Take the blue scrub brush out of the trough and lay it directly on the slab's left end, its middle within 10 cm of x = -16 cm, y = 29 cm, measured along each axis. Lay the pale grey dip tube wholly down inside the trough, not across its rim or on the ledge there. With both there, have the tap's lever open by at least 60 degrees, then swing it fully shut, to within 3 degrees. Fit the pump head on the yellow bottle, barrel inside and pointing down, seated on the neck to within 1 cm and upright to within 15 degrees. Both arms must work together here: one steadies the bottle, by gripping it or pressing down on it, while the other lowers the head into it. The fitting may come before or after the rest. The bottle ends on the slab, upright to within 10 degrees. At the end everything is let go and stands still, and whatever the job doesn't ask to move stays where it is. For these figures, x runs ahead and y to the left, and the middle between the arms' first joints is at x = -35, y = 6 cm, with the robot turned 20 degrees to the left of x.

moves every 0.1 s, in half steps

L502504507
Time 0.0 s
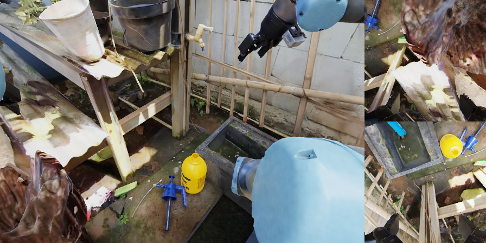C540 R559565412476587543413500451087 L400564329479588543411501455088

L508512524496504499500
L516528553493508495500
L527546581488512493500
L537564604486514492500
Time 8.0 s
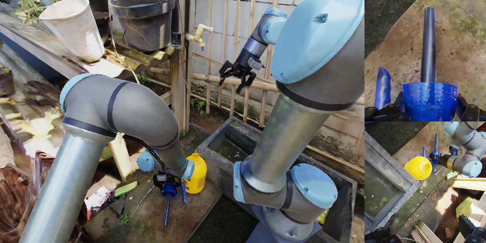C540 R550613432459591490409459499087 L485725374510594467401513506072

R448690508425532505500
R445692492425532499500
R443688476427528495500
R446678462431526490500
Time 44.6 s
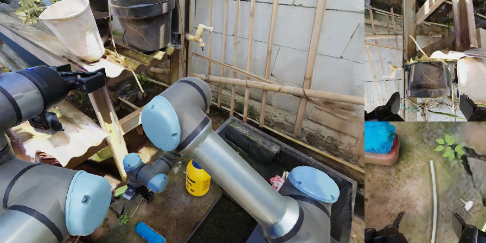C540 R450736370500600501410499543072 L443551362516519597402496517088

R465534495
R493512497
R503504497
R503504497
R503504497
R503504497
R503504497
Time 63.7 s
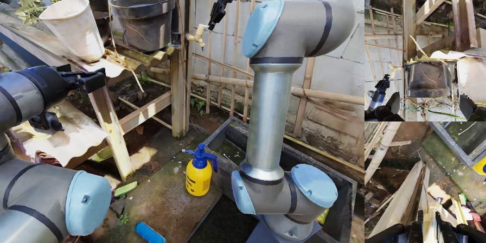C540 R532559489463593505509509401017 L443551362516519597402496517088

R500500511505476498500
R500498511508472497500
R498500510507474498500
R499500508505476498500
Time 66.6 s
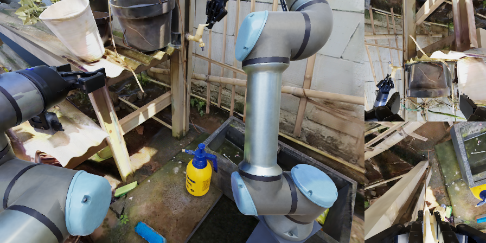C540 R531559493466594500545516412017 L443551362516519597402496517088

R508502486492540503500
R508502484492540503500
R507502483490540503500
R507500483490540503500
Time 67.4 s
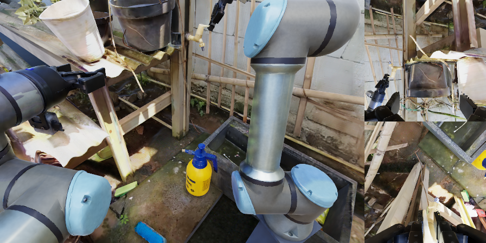C540 R532560487464593507496505400017 L443551362516519597402496517088

R500500483492540503500
R498500482490540503500
R498500484490540503500
R496500483490538503500
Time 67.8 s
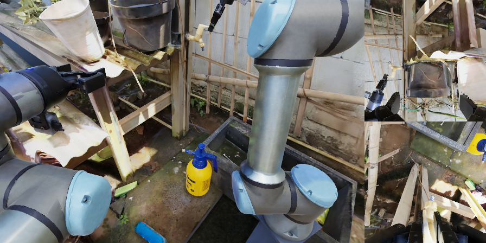C540 R532560484464593510471499404017 L443551362516519597402496517088

R493500484490538503500
R493500484490540503500
R492500486490540503500
R491500484490540503500
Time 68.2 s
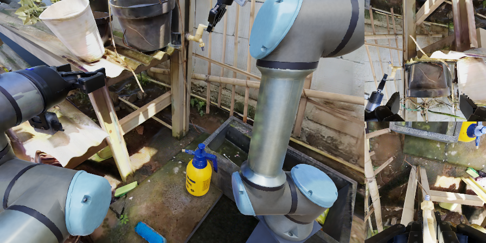C540 R531560482466593514448493415017 L443551362516519597402496517088

R492498486493534502500
R492498488493530502500
R495500492496522500500
R494500493495518502500
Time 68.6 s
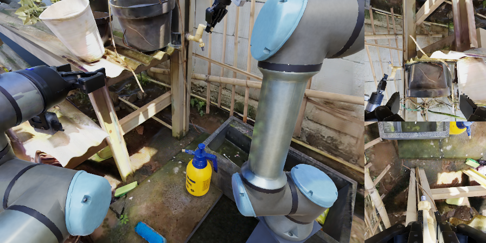C540 R530559480467593516434490426017 L443551362516519597402496517088

R495500496497510501500
R496500499497508501500
hold
R499500497
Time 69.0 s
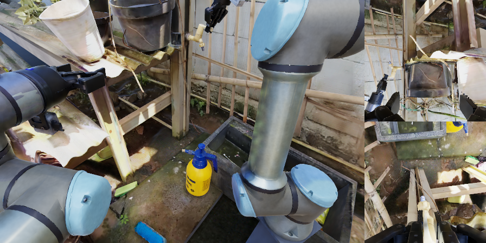C540 R530560479468593516430488429018 L443551362516519597402496517088

R501498498502494501500
R502496501503488499500
R507486498503490499527
R510474497500496500527
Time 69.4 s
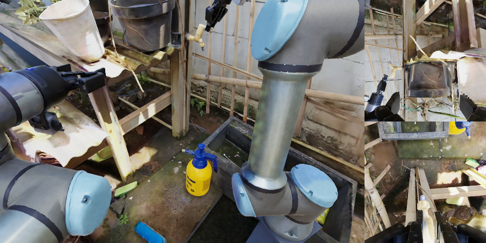C540 R530558479467593516434490425025 L443551362516519597402496517088

R512470496500502500526
R509478499500502500514
R509484499500498500540
R511478500502496501540
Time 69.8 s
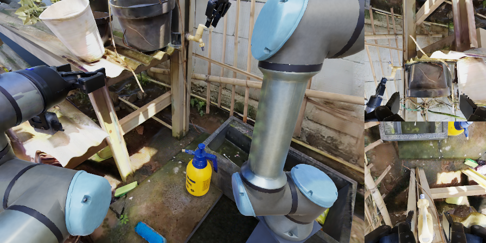C540 R531554478467593516435490425052 L443551362516519597402496517088

R515470499502494501540
R515472499500496500529
R515470499500494500517
R513474501500494500506
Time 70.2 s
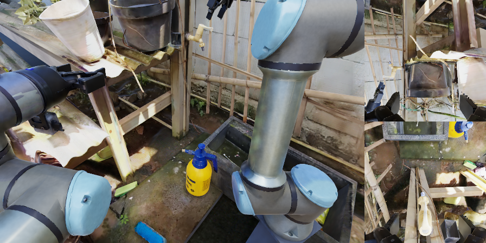C540 R534548478467593515438490423087 L443551362516519597402496517088

R510486502
R506496502
R501502503
R501502503
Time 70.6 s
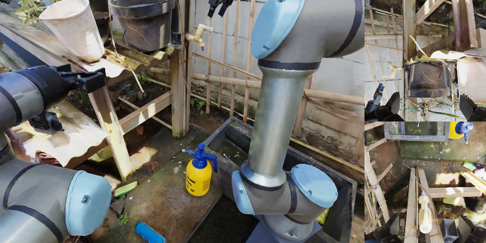C540 R534546478466593515439491422087 L443551362516519597402496517088

hold
hold
hold
hold
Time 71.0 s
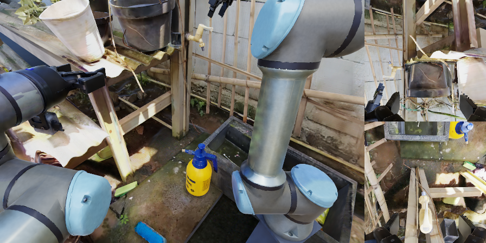C540 R535547478466593515438490422087 L443551362516519597402496517088

hold
hold
hold
hold
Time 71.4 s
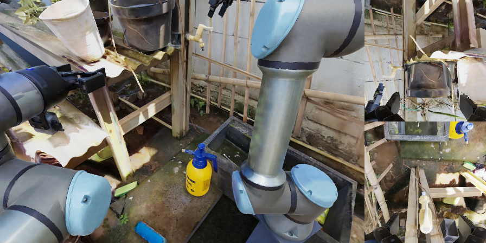C540 R535547478466593515438490422087 L443551362516519597402496517088

hold
hold
hold
hold
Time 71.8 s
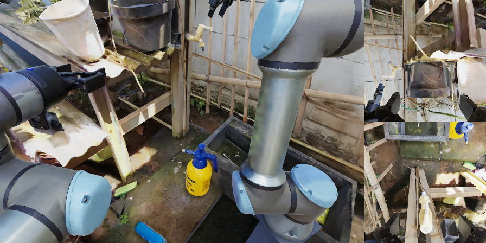C540 R535547478466593515438490422087 L443551362516519597402496517088

done
